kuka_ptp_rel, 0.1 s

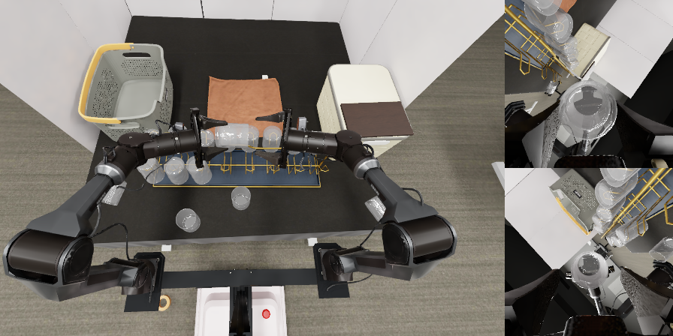R joints 11 88 -57 87 60 19, 329 -63 312, 29 93 -23, -68 3 -73, 91. L joints -11 89 -59 -89 56 -11, 333 42 313, 30 -92 -26, 58 -4 81, 66. Camera 0 0 850, 40 -6 -92, -5 -100 4

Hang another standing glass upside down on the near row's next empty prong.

R: PTP_REL {A1 -2.50, A2 -1.23, A3 1.18, A4 -1.55, A5 0.79, A6 1.51}
R: GRIP(92.3)
L: PTP_REL {A1 0.77, A2 0.05, A3 -0.52, A4 1.85, A5 0.98, A6 1.09}
L: GRIP(55.0)
